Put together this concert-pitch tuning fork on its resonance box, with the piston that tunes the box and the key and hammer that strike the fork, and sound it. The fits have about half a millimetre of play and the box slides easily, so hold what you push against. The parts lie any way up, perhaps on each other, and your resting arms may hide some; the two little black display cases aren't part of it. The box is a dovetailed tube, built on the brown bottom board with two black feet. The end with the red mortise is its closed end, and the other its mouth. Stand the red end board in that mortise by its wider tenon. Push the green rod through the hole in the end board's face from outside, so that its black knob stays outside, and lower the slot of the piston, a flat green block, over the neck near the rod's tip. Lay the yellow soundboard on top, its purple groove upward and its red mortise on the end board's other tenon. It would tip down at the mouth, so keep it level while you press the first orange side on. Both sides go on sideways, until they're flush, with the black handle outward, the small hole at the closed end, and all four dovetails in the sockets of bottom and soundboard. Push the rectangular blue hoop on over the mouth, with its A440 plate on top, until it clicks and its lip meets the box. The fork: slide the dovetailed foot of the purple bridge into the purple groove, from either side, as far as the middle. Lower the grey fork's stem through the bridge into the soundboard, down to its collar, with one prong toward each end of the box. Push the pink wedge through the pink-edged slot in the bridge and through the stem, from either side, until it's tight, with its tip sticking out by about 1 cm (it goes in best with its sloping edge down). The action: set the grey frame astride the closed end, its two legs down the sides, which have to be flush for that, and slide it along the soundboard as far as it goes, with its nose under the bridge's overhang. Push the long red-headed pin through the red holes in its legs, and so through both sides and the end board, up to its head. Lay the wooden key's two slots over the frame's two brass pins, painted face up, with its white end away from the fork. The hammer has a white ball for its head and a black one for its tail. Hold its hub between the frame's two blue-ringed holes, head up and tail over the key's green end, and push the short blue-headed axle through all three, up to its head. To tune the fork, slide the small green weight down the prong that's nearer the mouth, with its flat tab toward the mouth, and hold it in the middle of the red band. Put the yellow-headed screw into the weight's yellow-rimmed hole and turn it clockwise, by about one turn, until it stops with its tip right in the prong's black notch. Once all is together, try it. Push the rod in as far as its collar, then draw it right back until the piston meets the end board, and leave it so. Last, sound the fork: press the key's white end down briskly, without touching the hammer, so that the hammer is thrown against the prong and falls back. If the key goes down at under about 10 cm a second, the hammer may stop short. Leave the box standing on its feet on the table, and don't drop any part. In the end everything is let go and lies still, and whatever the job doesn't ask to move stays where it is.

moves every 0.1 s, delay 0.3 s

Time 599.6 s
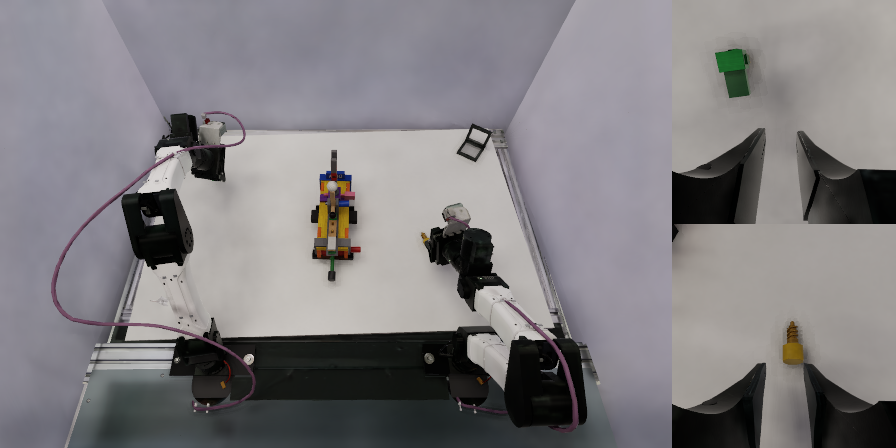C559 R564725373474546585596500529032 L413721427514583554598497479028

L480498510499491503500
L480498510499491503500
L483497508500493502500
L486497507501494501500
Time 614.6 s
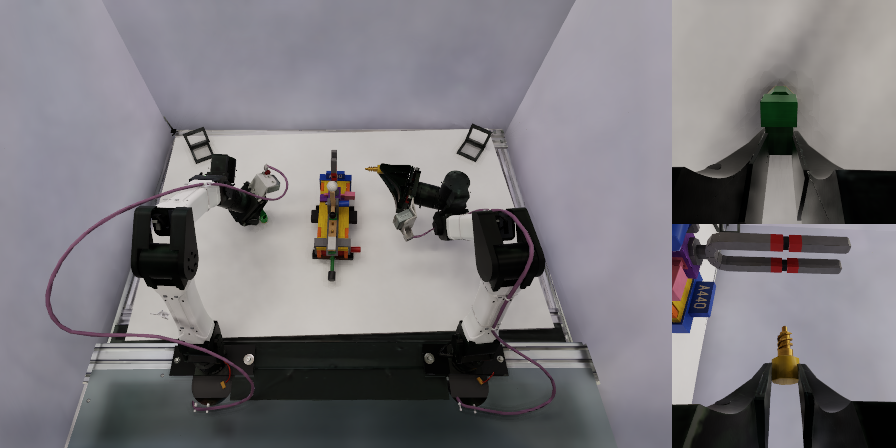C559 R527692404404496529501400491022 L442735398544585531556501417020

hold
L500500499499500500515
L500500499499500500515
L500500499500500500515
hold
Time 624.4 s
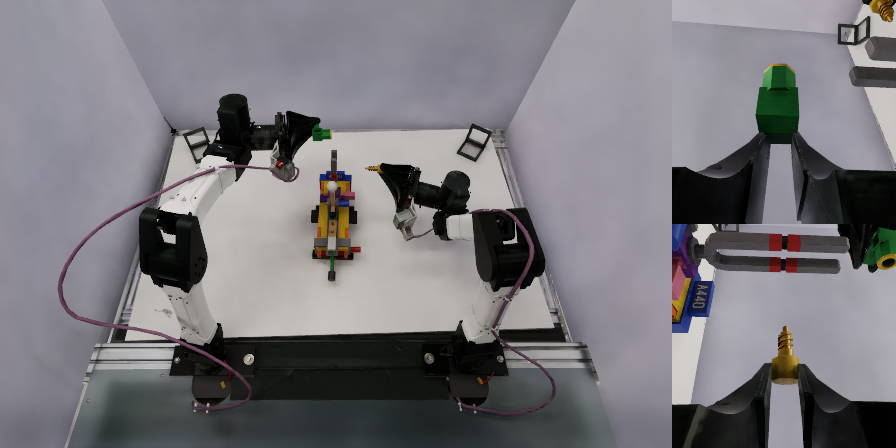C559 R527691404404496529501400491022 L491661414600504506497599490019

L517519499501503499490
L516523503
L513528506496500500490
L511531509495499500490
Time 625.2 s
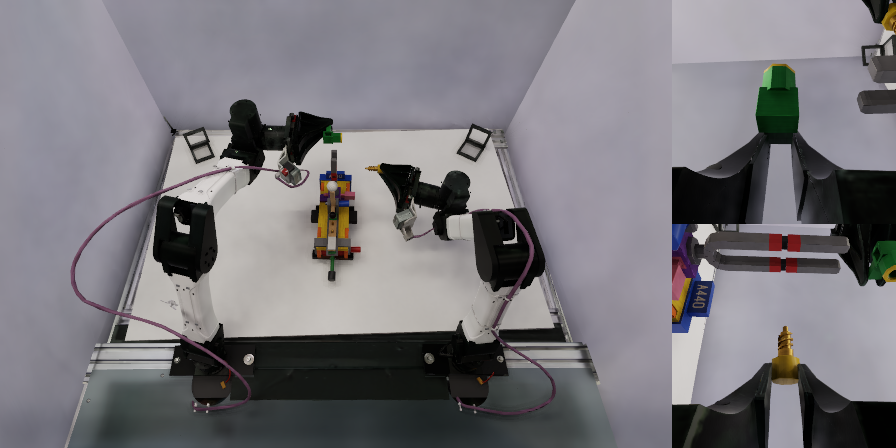C559 R527691404404496529501400491022 L498661413600498494502600505019

L504528512494497501490
L503528512494497501490
L503528512494497501490
L503528512494497501490
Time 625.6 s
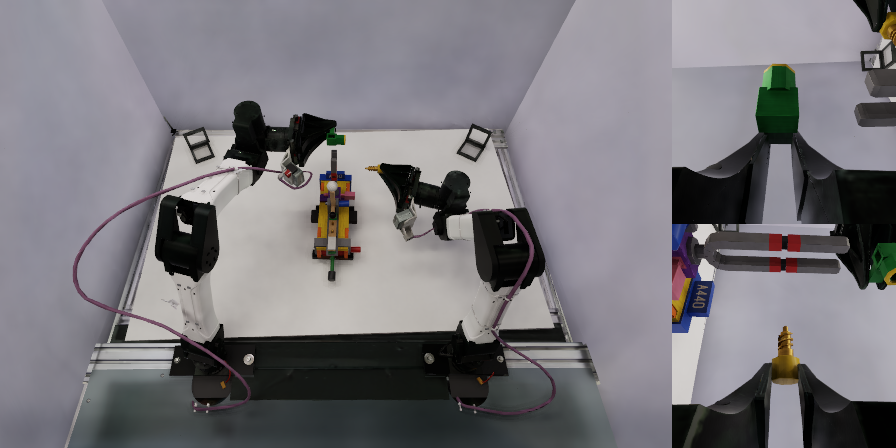C559 R527691404404496529501400491022 L500662412600498492502600505019

L502525511495497501490
L501517507496497500490
L501506502
L501498499
L500495498
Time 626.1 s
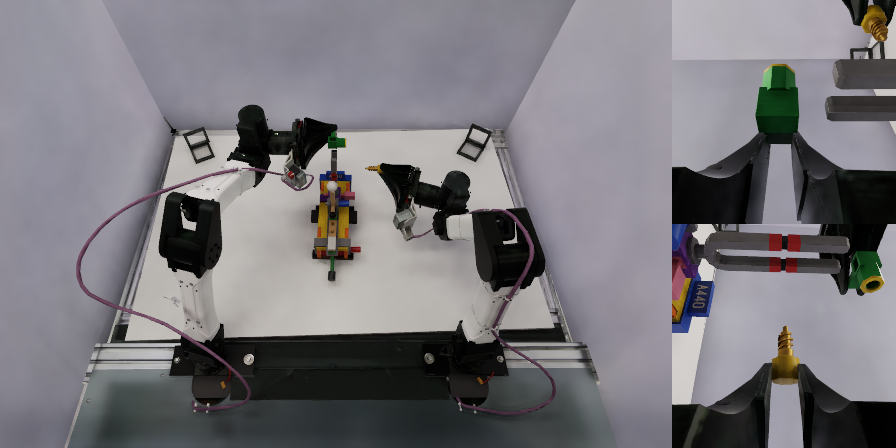C559 R527691404404496529501400491022 L500668415600499494501600500019

L500496498
L499497499
L499498499
L499498499
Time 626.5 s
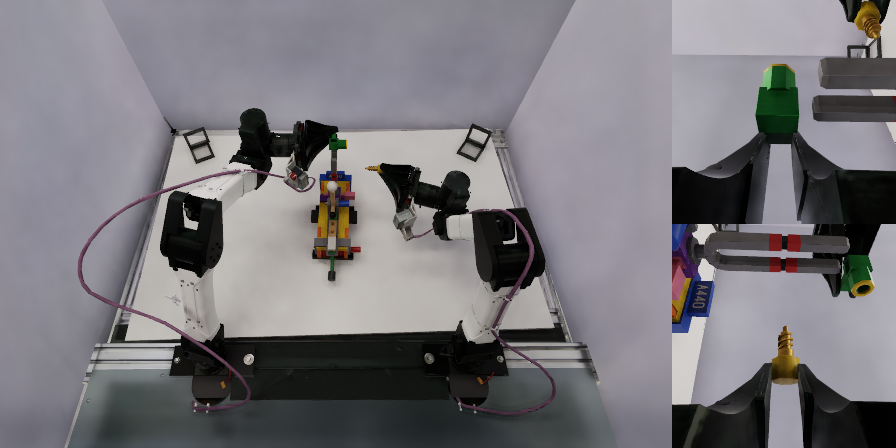C559 R527691404404496529501400491022 L501670415600498496502600499019

L499498499
L500498499
L500498498
L500498498
L500501498
L500503498
L500505498
L500504498
L500502499
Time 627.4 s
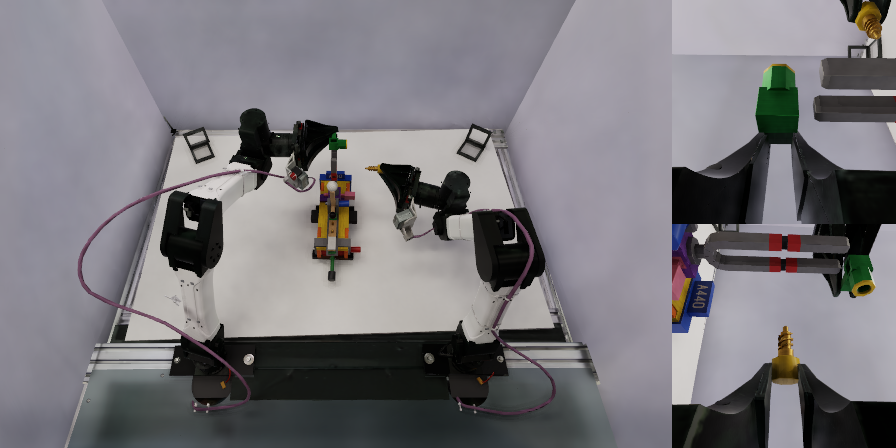C559 R527691404404496529501400491022 L501670415600498496502600499019

hold
hold
hold
hold
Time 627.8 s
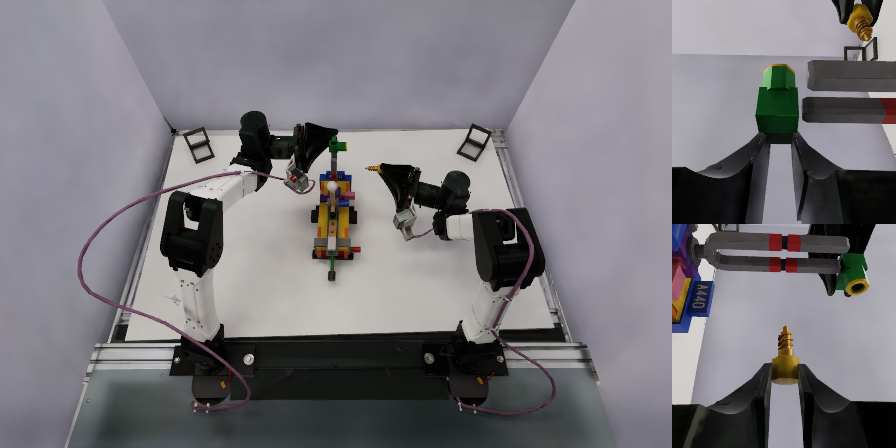C559 R527691404404496529501400491022 L501671415600498496502600498019

hold
hold
hold
hold
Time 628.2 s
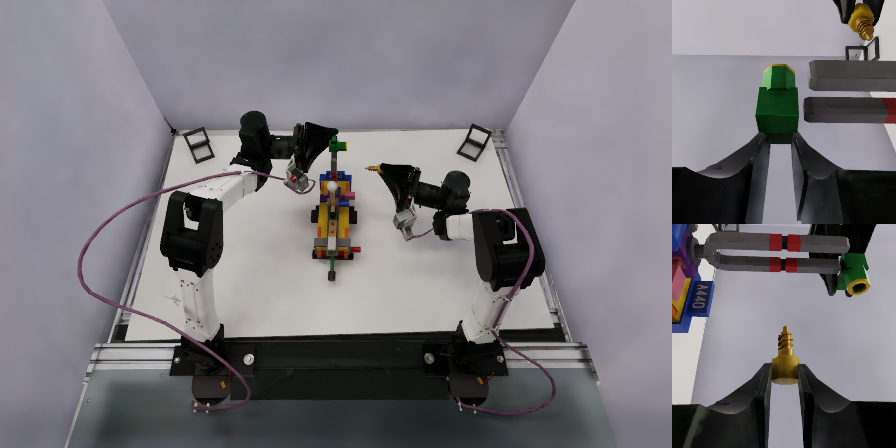C559 R527691404404496529501400491022 L501671415600498496502600499019

hold
L500503500
L500505500
L500507500
L501508500
L501509500
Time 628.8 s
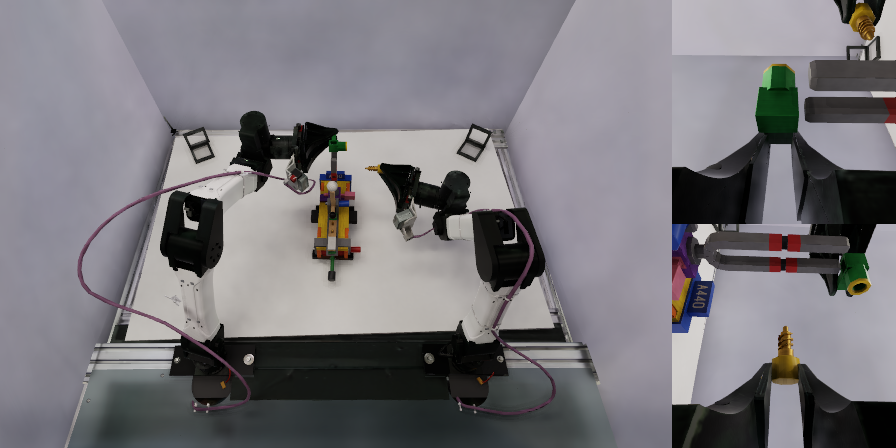C559 R527691404404496529501400491022 L501671415600498496502600499019

L501510501
L501512501
L501514502
L501514502
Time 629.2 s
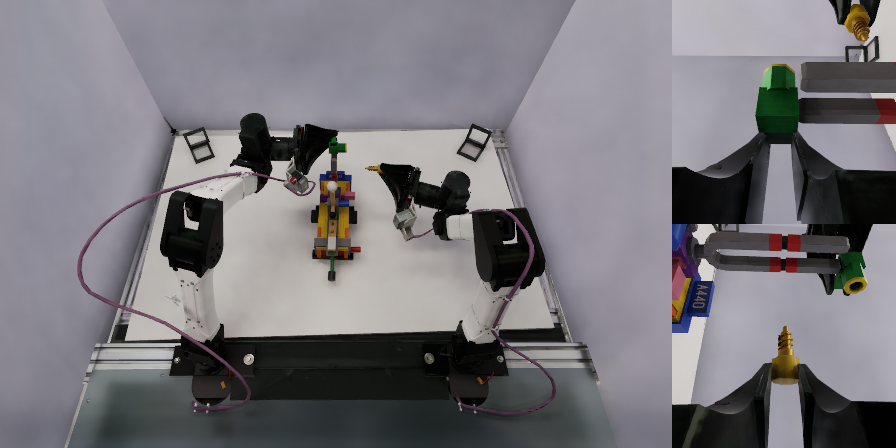C559 R527691404404496529501400491022 L501672414600498496502600500019

L501513503
L501512503
L501512503
L501512503
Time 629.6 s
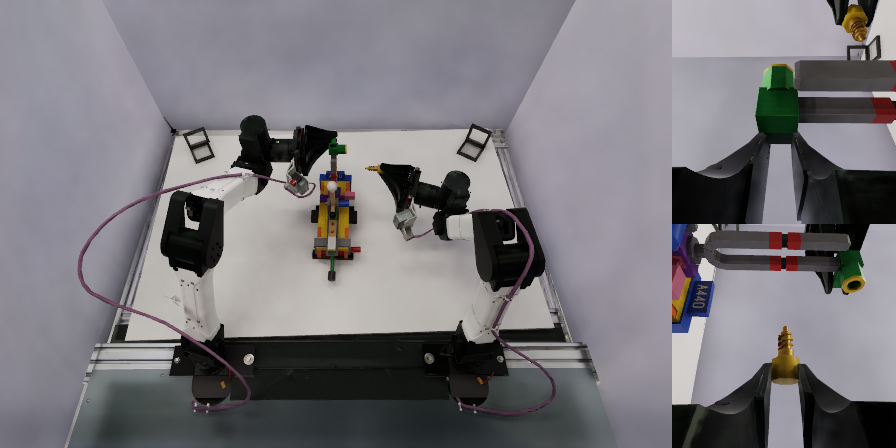C559 R527691404404496529501400491022 L501673414600497496503600502019

L501513503
L500512503
L500508501
hold
L500496499
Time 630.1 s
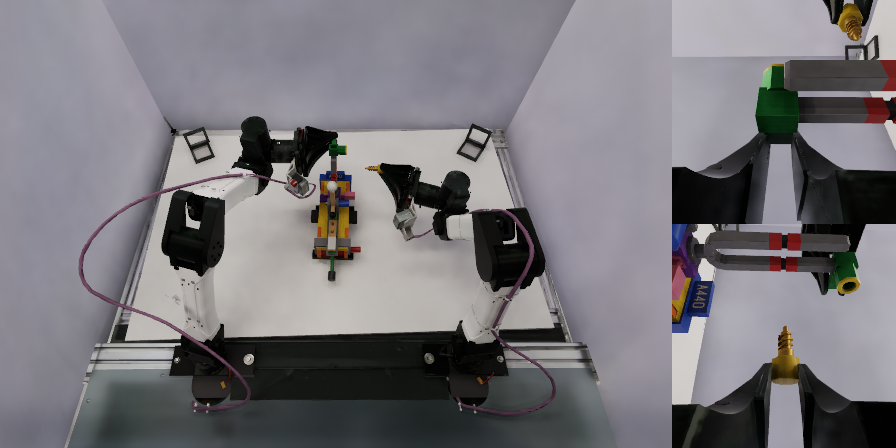C559 R527691404404496529501400491022 L501675415600498496502600500019

L500496499
L500496499
L500496499
L500496500
L499496500
L500496500
L500496500
L500496499
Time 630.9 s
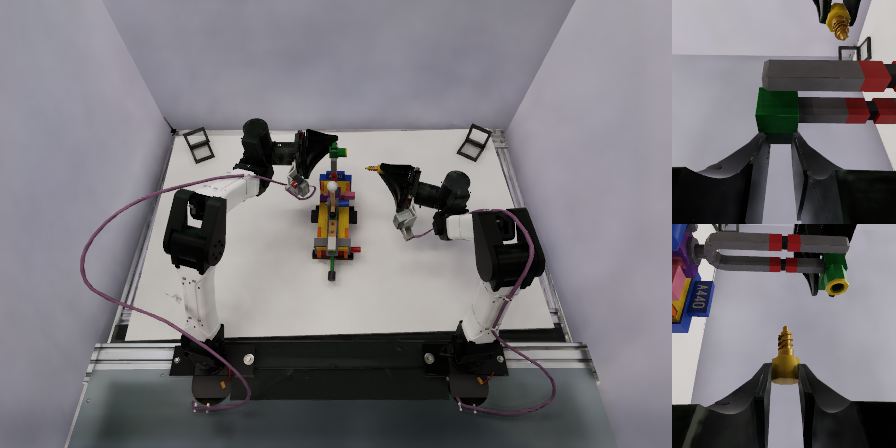C559 R527691404404496529501400491022 L501677415600498496502600498019

L500500500
L500505500
L500509499
L500514500
L500518500
L500521500
R495500500 L500524501
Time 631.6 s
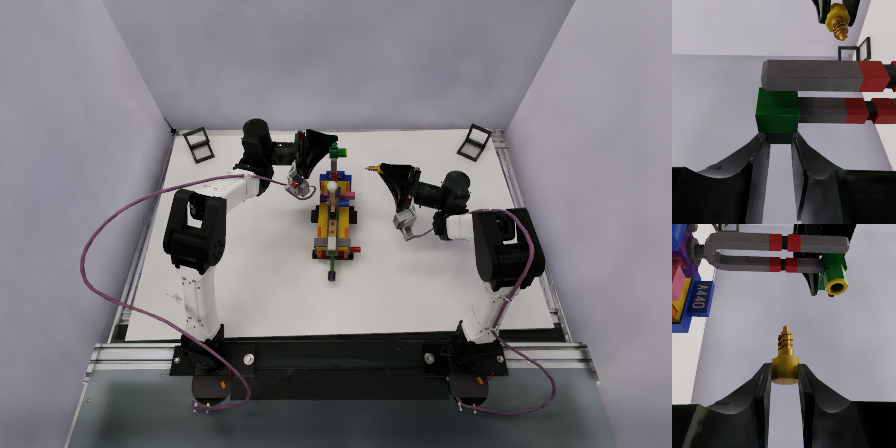C559 R527691404404496529501400491022 L501677415600498496502600498019

R491500501 L500527501
R486500501500499500490 L500528502
R484500502 L500527501
R485500502 L500522501
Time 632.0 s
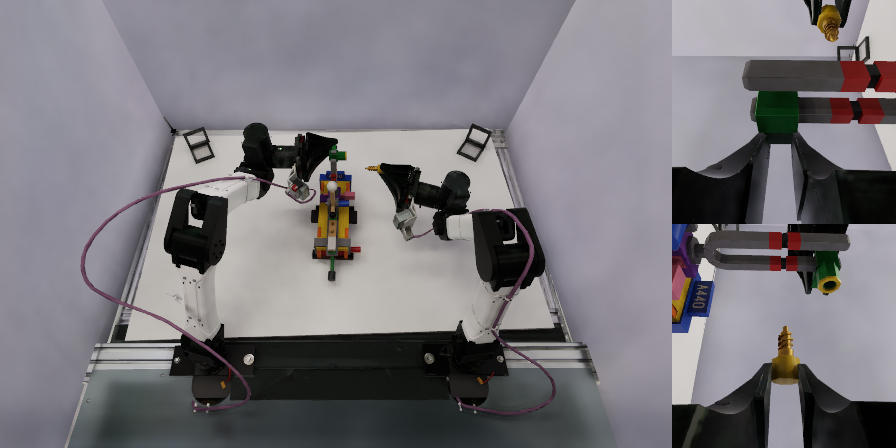C559 R527691404404496529501400491022 L501680414600498496502600500019

R486499503 L500520501
R488499505 L500519501
R487499506 L500519501
R486498505 L501521500
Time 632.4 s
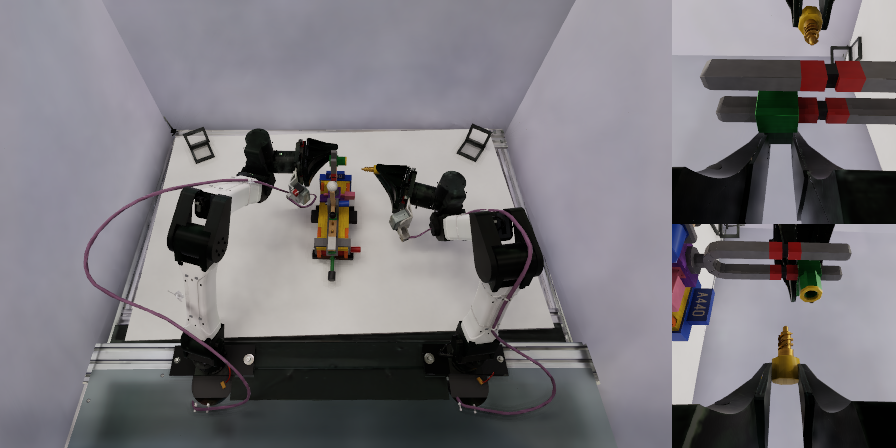C559 R524692403404496529502400492022 L501684414600498496502600499019

R486498506 L501520500
R486499506501499499490 L500518500
R488500506 L500516501
R491500506 L500515500
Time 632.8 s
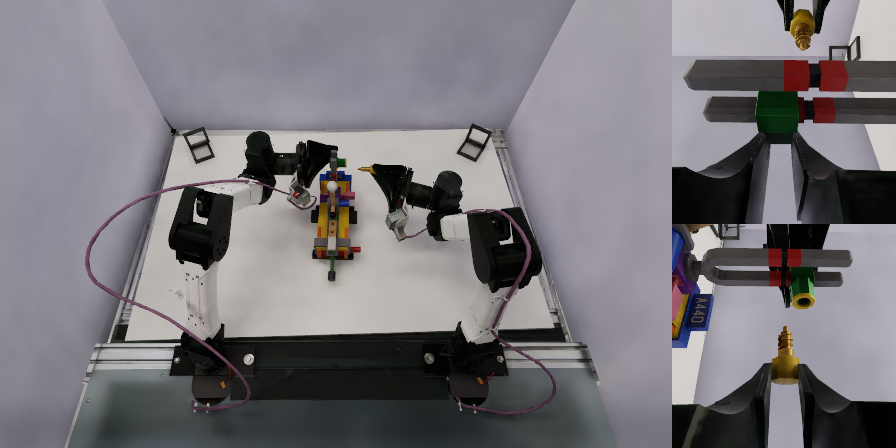C559 R522691403404496529502400492022 L501686415600498496502600500019

R493502505 L500514500
R494502504 L500513500
R494502504 L500513500
R494501504 L500513500
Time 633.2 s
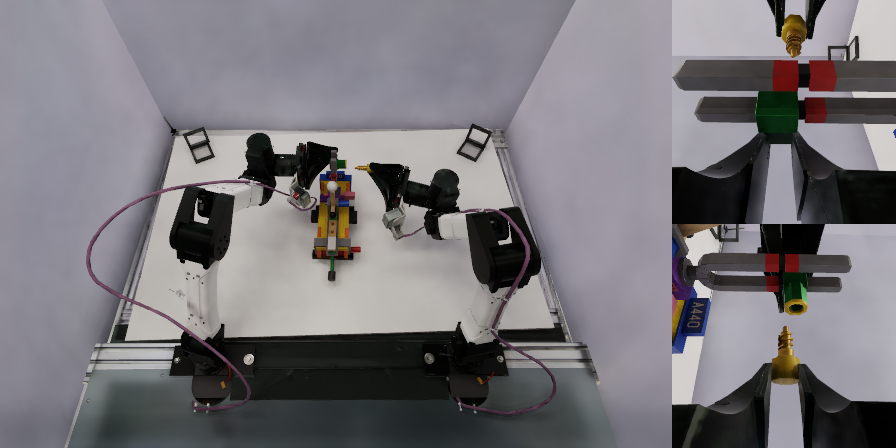C559 R520691404404496528501400492022 L501687415600498496502600500019

R494501504 L500512500
R496502503 L500508501
R499502501 L500502500
hold
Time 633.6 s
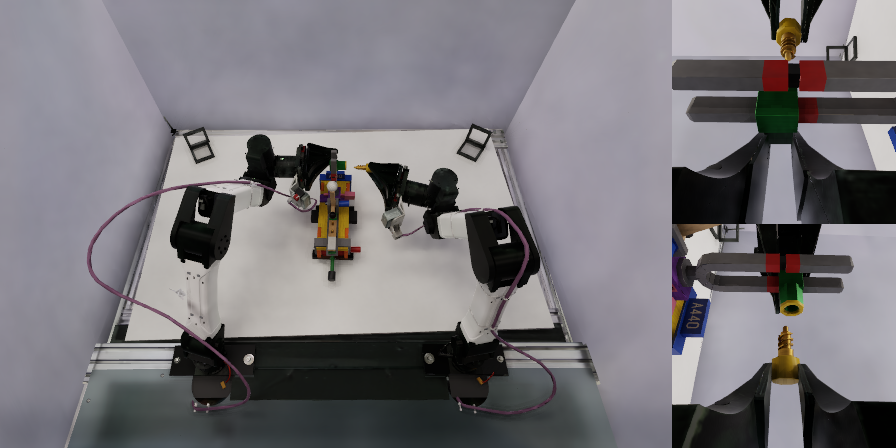C559 R519691404404497528501400492022 L501690415600498496502600499019

L500497500
L500498500
L500498500
L500498500
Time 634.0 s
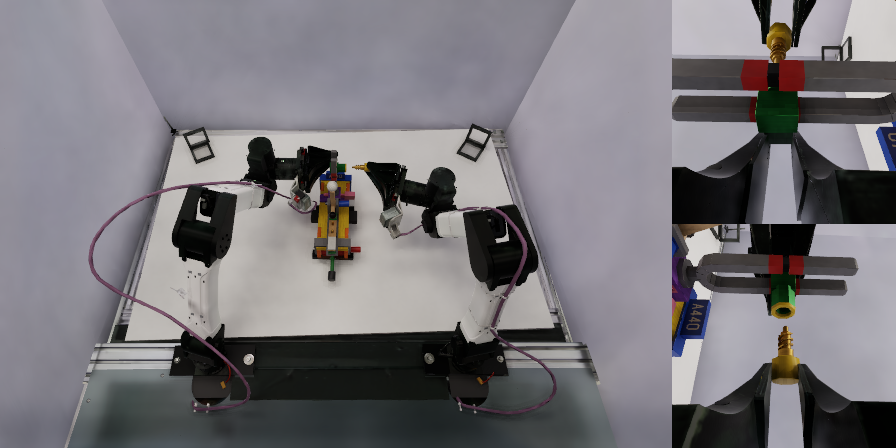C559 R519691405404497528501400491022 L501691415600498496502600499019

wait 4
R498500499 L500498500
R495500499 L500498500
R492500499 L500498500
R490500499 L500498500
R489500499 L500498500
R489500500 L500498500
R492501501
R492501502 L500498500
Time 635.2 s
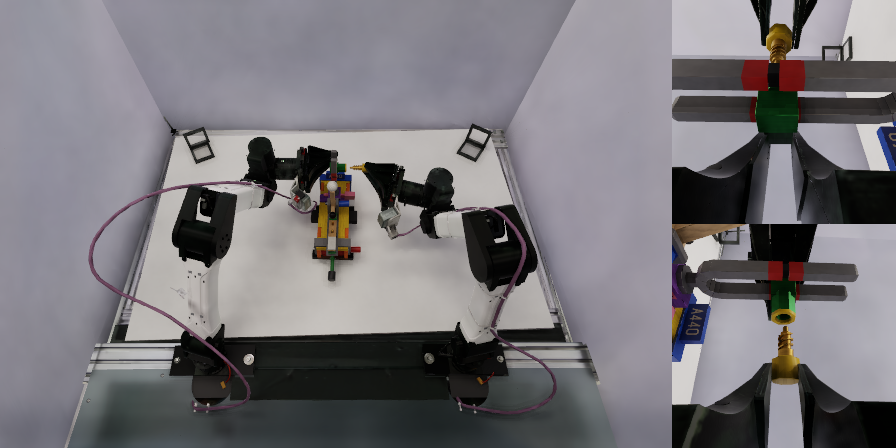C559 R517691404404497528501400491022 L501691415600498496502600499019

R491500503 L500498500
R493499503
R494498502
R497498502
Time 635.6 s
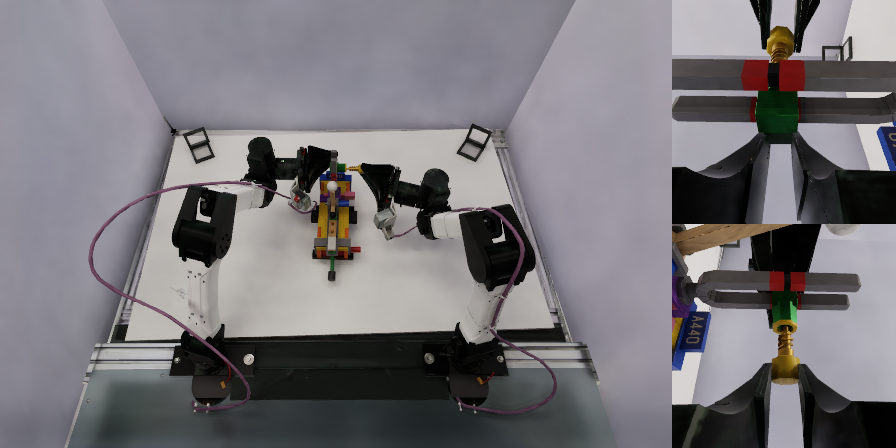C559 R515692404404497528501400492022 L501691415600498496502600499019

R498498502
R498498502
R498498502
R498498501
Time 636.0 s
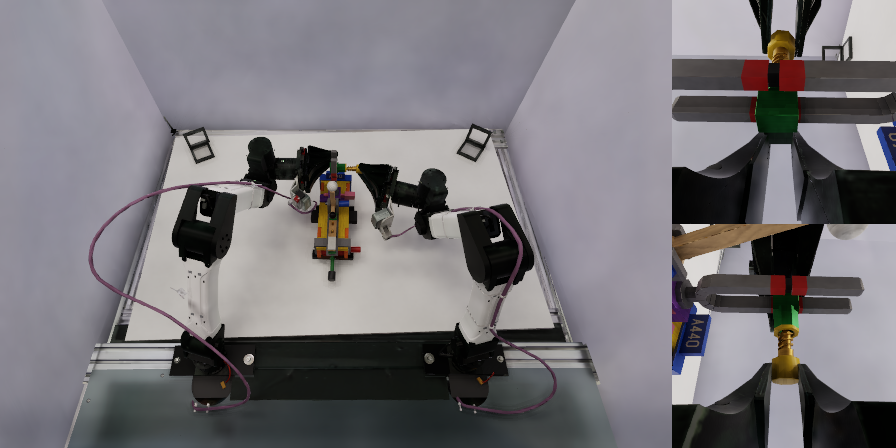C559 R513692404404497528501400492022 L501691415600498496502600499019

hold
hold
hold
hold
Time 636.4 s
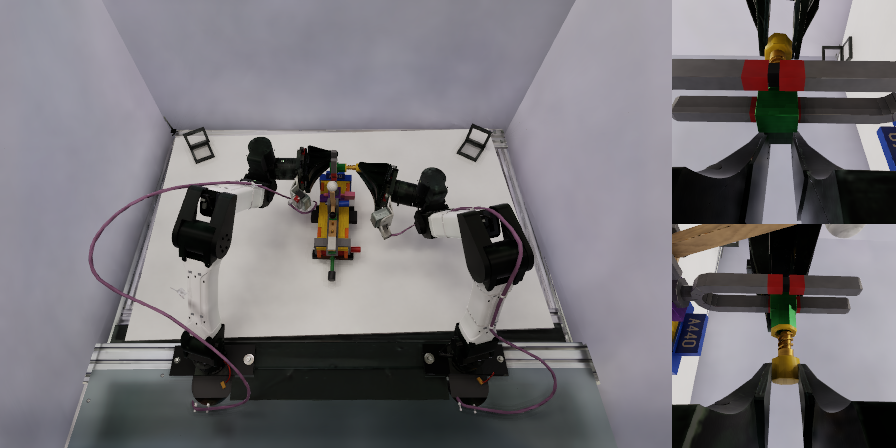C559 R513691405404497528501400491022 L501691415600498496502600499019

hold
R498500500 L500498500
R496500500 L500497500
R494500501 L500497500
R492500500 L500497500
R493499501 L500497500
R494499500 L500497500
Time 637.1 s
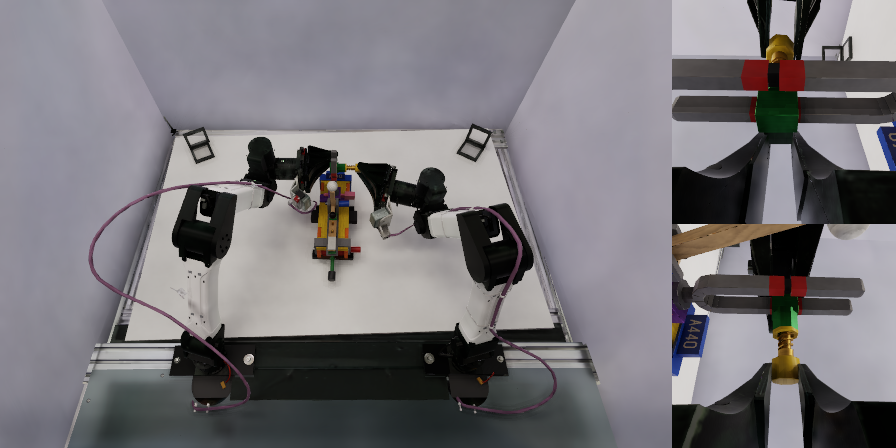C559 R512692405404497528501400492022 L501691415600498496502600499019

R495499501 L500497500
R496499500 L500497500
R496499500 L500497500
R496499500 L500497500
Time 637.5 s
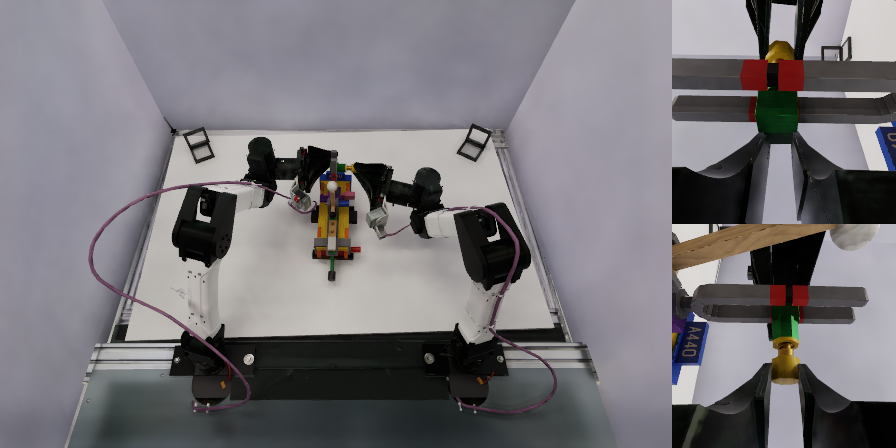C559 R510692405404497528501400492022 L501691415600498496502600498019

R496499499 L500497499
R496499499 L500497499
R496499499 L500497499
R497499499 L500497499
R497499499 L501497499
R498499499 L501497499
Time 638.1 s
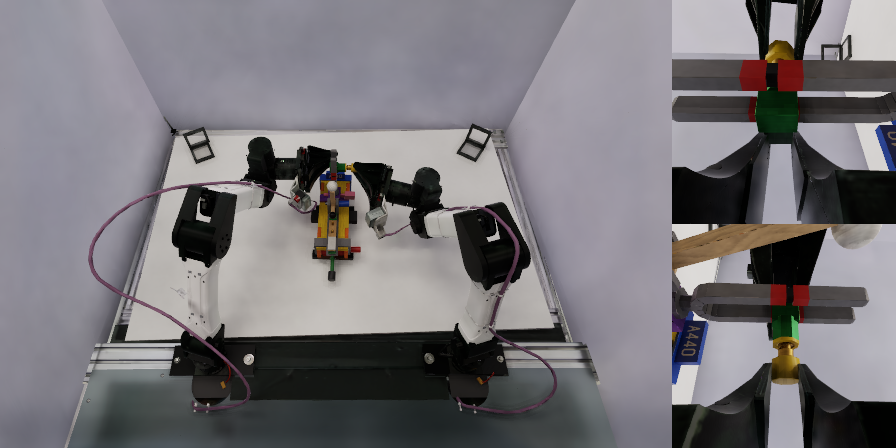C559 R510692405404497529501400492022 L501691415600498497502600498019

R498499499 L501498499
R498500498 L501498499
R498500498 L501499499
R498500498 L501499499
R498500498 L501499499
R499500498 L501499499
R499500498 L501499499
R499500498 L501499499
R499500498 L501499499
R498500498492499500507 L501499499
R498499498484499500500 L501499499
R498499498476499501500
R498499498470499501500 L502499498
R498499498468499501500 L502499498
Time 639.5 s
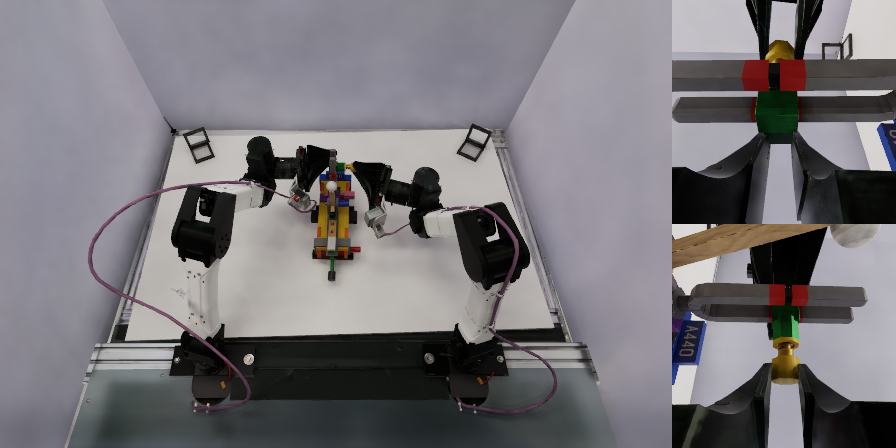C559 R510691406404497529501400493022 L500691415600498497502600498019

R497499498467499501500 L502499498
R498499497467499501500 L502500498
R498499496466499501500 L502500498
R499499496466499501500 L503500498
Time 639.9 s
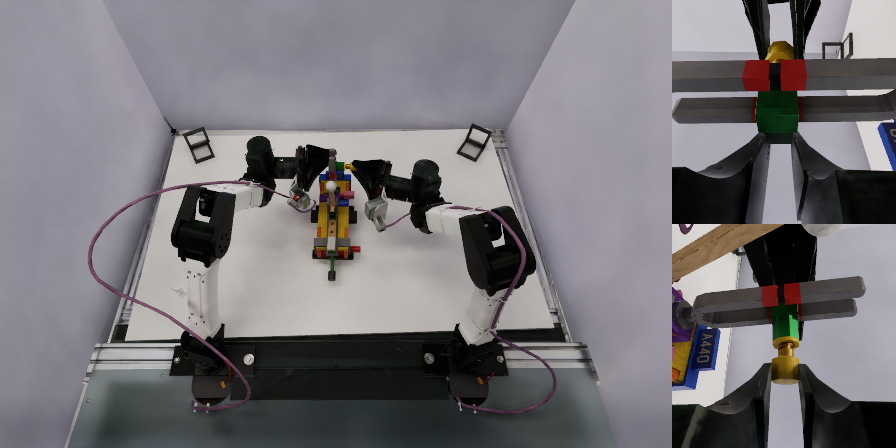C559 R509691406404503529501401514022 L500691416600498497502600499019

R499499496466499501500 L503500498
R499499495466498501500 L503500497
R500499494466498502500 L504500497
R501499494467498502500 L504500497
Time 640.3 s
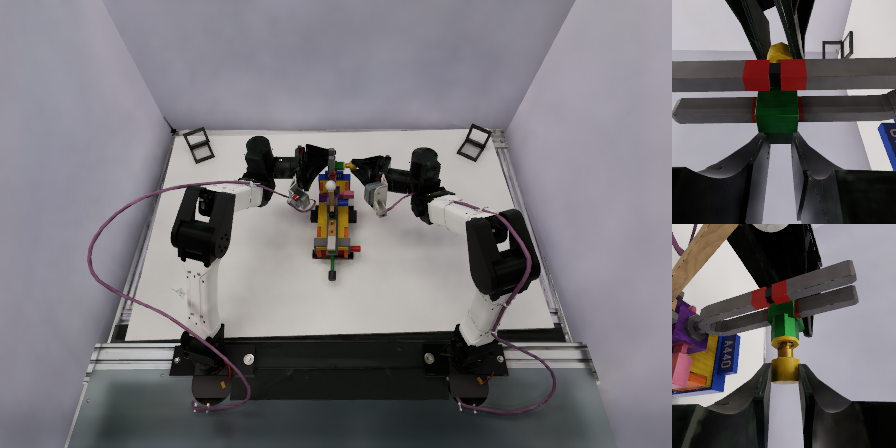C559 R509690407404511527502410544022 L499691416600498498502600499019

R501498494468498502500 L504500496
R501498494468497503500 L504500496
R501499494467497504500 L504500497
R501499495468496504500 L504500497
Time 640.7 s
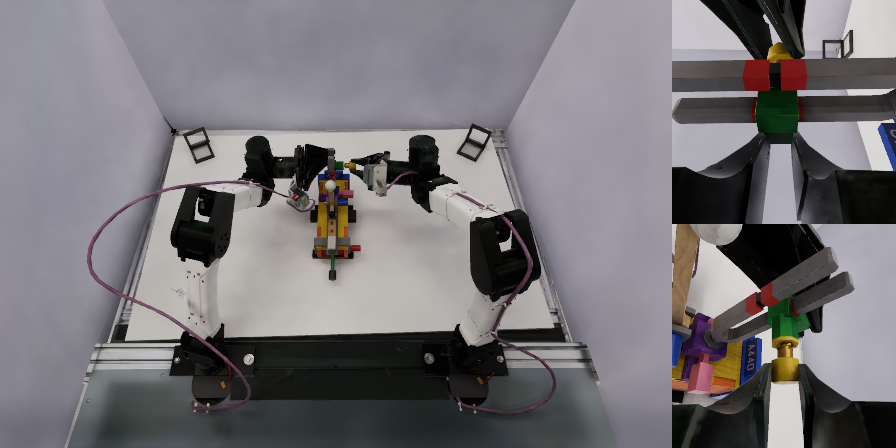C559 R508690408405517525503424565022 L499691416600498498502600499019

R501499495468496504500 L504500497
R501499495468496504500 L504500497
R501499495469497504500 L503500497
R501499495469497504500 L503500497
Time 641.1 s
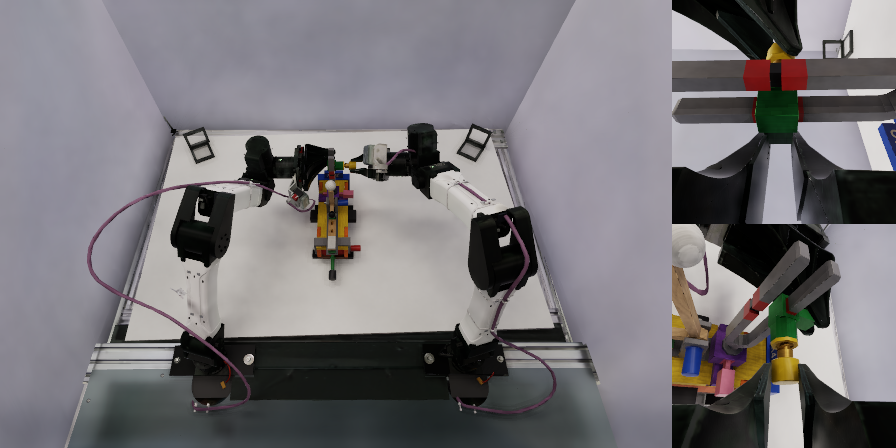C559 R508689408405523520505446584022 L499691416600498498502600499019

R501499496469498504500 L503500497
R501499496468498504500 L503500498
R501499496469498504500 L503500498
R501500496469497504500 L503500498
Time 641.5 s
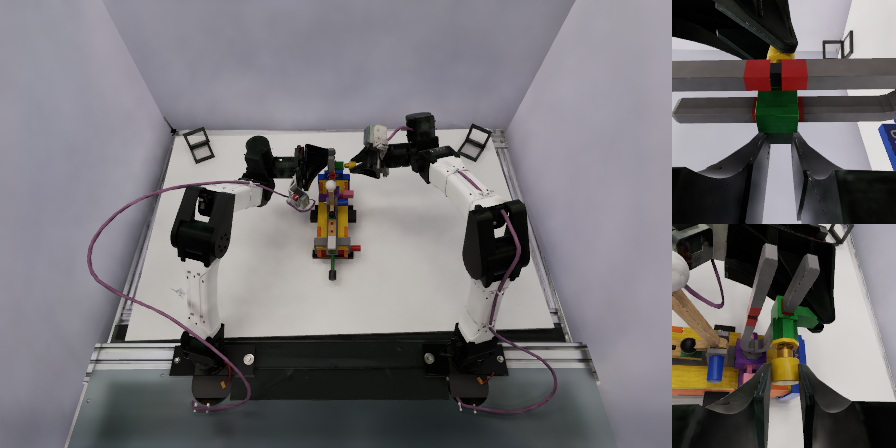C559 R508689408404526512505475597022 L499691416600498498502600499019

R501500496469497504500 L503500498
R501500496469498505500 L503500498
R501499496470498505500 L503500498
R501500497470498504500 L502500498
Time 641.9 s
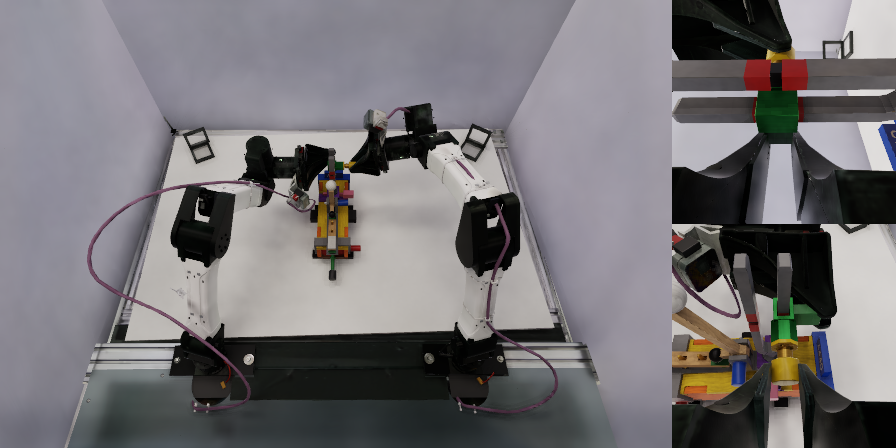C559 R508689409404527506506500600022 L499691416600498498502600499019

R501500497469498504500 L502500498
R501500497477498504500 L502500498
R501500496486498504500 L502500498
R501500496493498504500 L502500498
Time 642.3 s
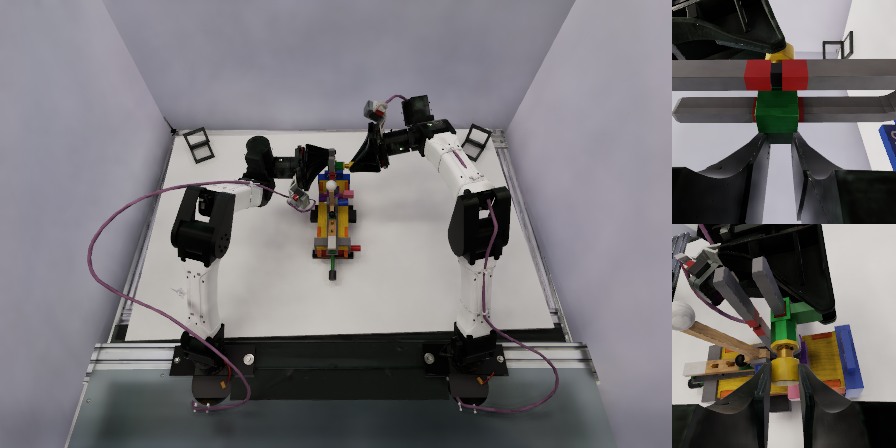C559 R508689409404527499506527596022 L500691416600498498502600499019

R500500497496498504500
R500499499497498504500
R500499499497498504500
R500499499497498504519
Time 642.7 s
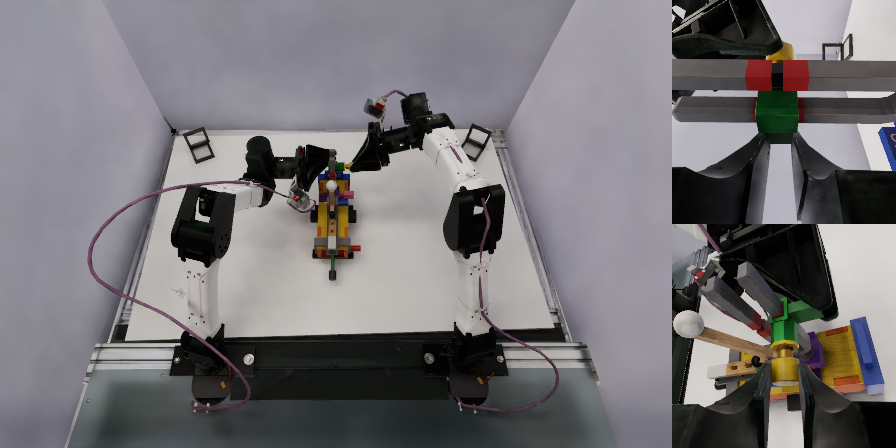C559 R508689409404526495506540591022 L500691415600498497502600499019

R500499499498498505519
R500499499498499504515
R505497502499500503500 L492501506
R508498503 L486501510499496500490
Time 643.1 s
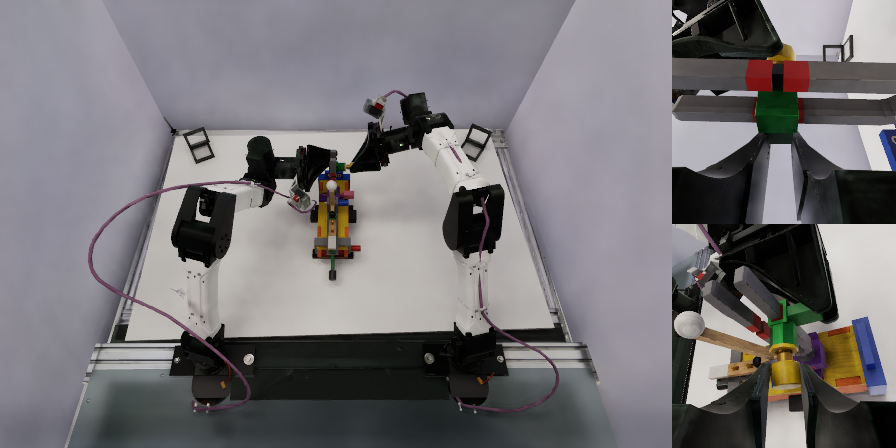C559 R508690408403525494505541591032 L501691414600498495502600499019

R507500502 L486501510499496500490
R506501502 L488501509499497500490
R507503502500505506500 L489501509499497500490
R507504501501508511500 L491501508499497500490
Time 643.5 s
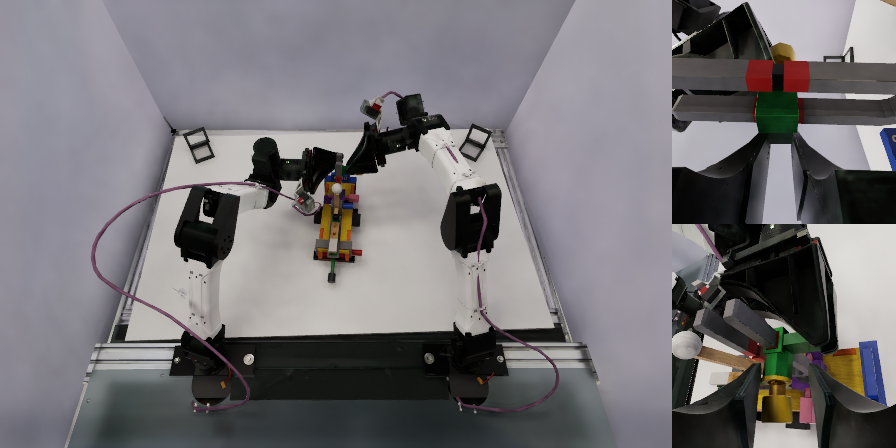C559 R506689407403522491501542591040 L504690412600498492502600500019

R506502501503510516500 L493501507499497500490
R502482509511512520500 L495501506
R499470513538508518500 L495501505
R501471511559505515500 L497501504
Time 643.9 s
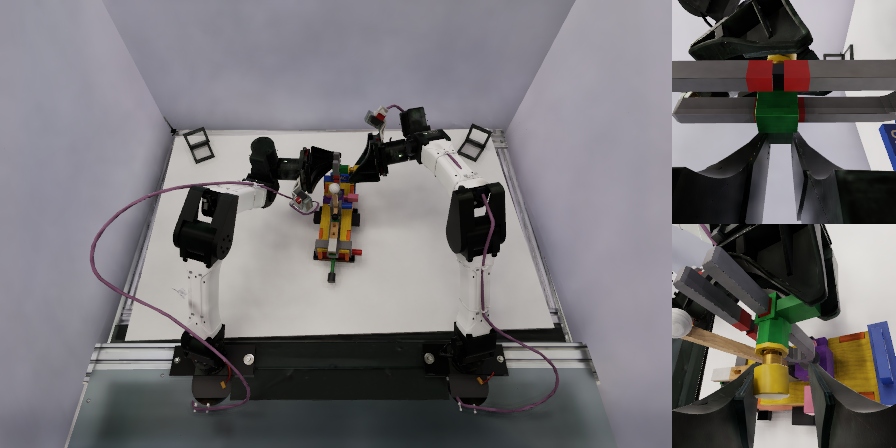C559 R508697405402518493503551586040 L503690413600498493502600500019

R502472508578504512500 L498501503
R502470508592502509500 L499501502
R500465511599502506500 L499501502
R499465514599502504500 L499501502
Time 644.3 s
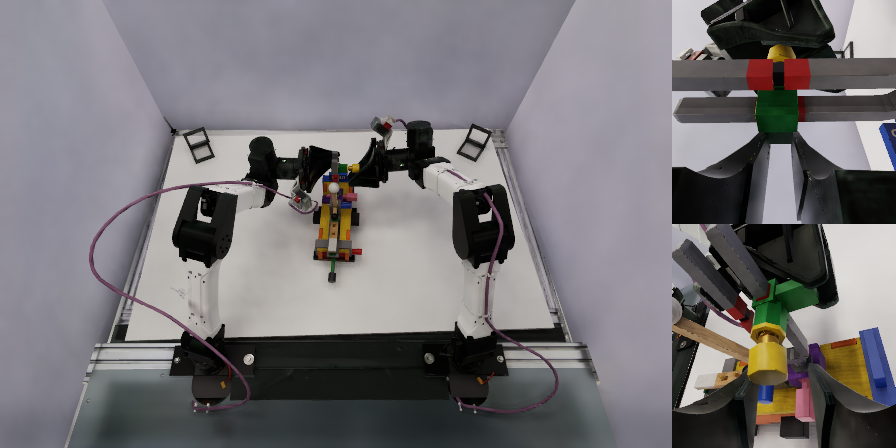C559 R508699405400507498501536593040 L502690414600498494502600499019

R498473511597503502500 L499501502
R498480509594503501500
R498484508592504501500
R498484507591503501500 L499501502
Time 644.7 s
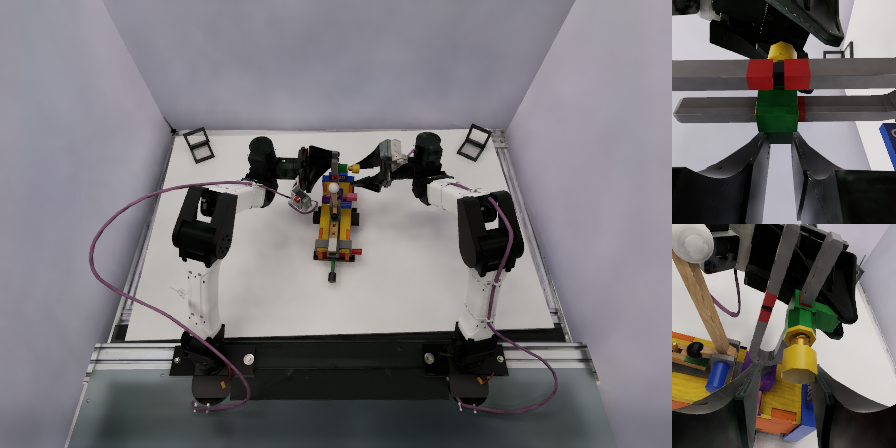C559 R509695405400502500499458591040 L502690414600498494502600499019

R498485504590502500500 L499501503
R497486503590502500500 L499501503
R497491503566503500500 L500501502
R497498503542503500500
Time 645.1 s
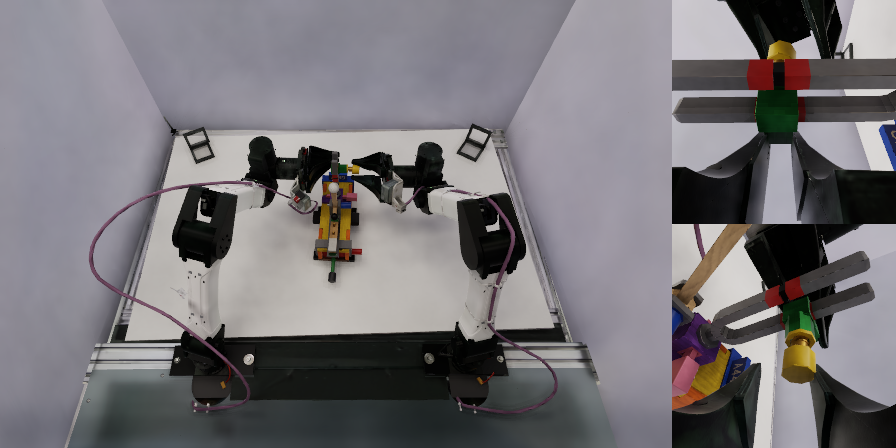C559 R510693407400502502499402521040 L502690414600498493502600499019

R497501502521503500500
R497500503512503500500
R497501503506503500500
R497503504503504499500
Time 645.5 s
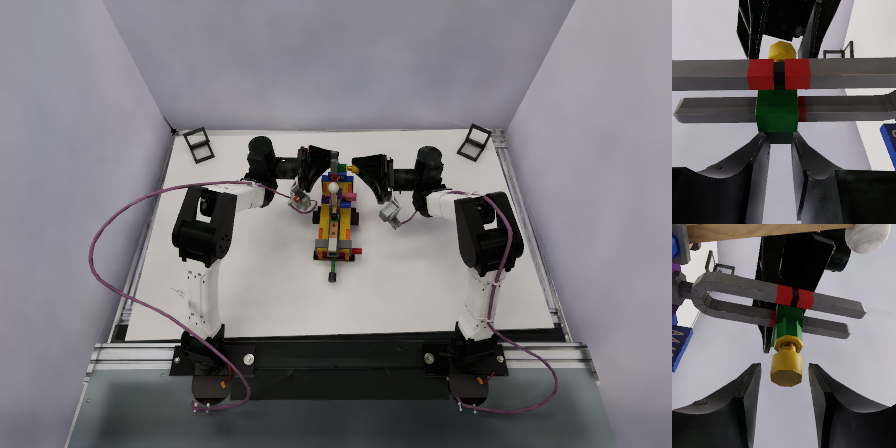C559 R510691406400501501499404471040 L501690414600498494502600499019

R497504504501503499500
R497504504499503499500
R498505503497503499500
R499504503497502500500
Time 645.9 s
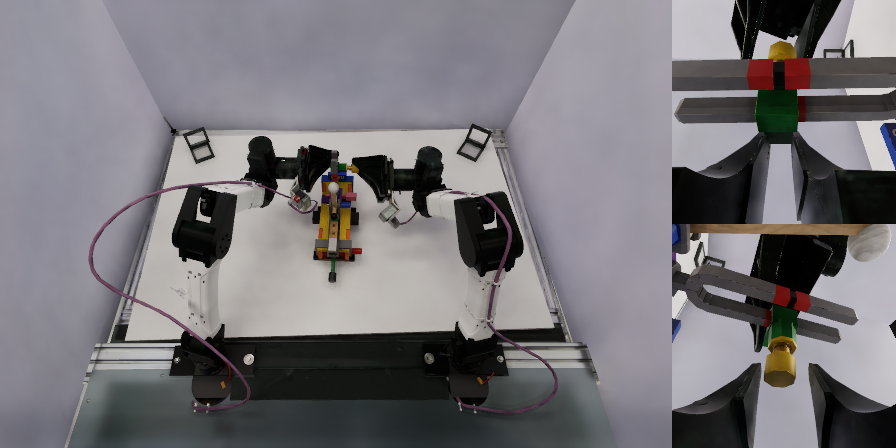C559 R510690406400501502499408462040 L501690414600498494502600499019

R500503502497502500500
R500502502
hold
hold
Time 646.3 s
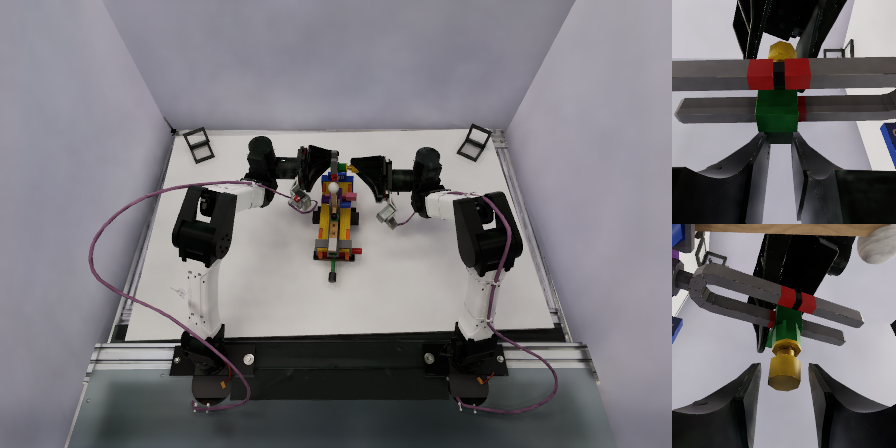C559 R509691407400501504497407462040 L501690414600498495502600499019

hold
hold
R500498499
R500498499
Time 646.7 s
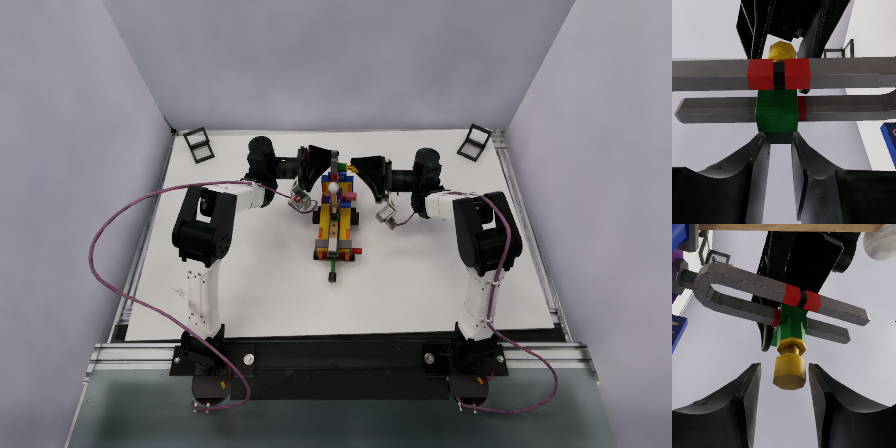C559 R509691407400501505497407464040 L501690414600498495502600499019

R500498499
hold
hold
hold
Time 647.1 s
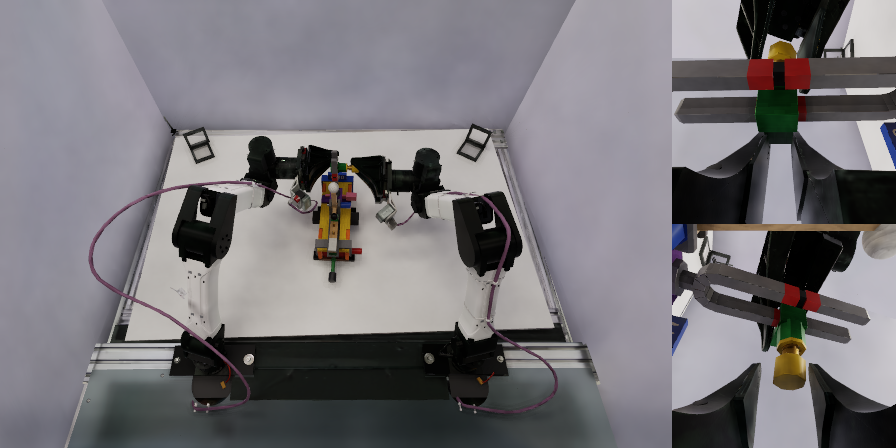C559 R509691407400501505497407465040 L501690414600498495502600499019

hold
R502500497 L501502500
R504500495 L500503500
R505500494 L500503500
R506497495 L500503500
R505494497 L500503500
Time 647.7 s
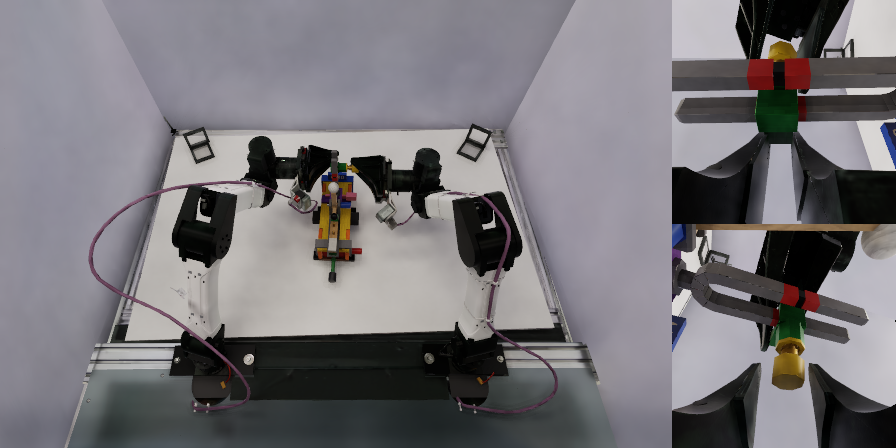C559 R509691407400501505497407464040 L501690414600498495502600499019

R505492498 L500503500
R504492498 L501503500
R504492498 L501503499
R504492498 L500503500
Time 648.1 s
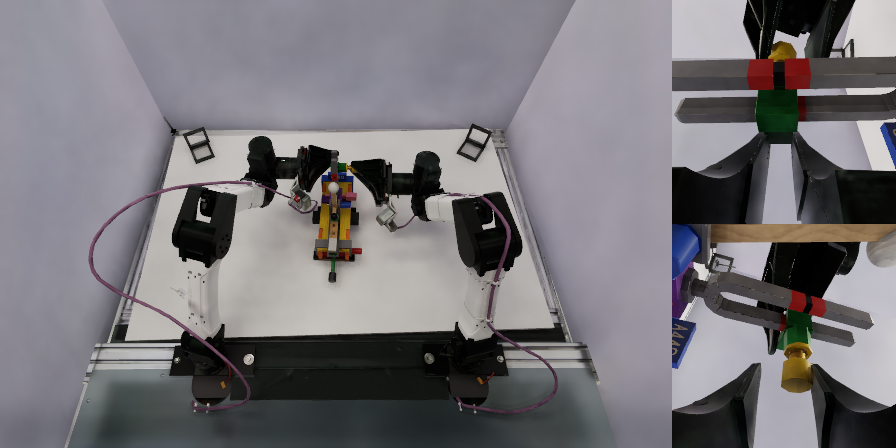C559 R509693406400501505497406466040 L501690414600498495502600499019

R503492497 L500503500
R502492497 L501503499
R502492499 L500503500
R502495500 L500503500
R502498501 L500503499
R502500502 L500503499
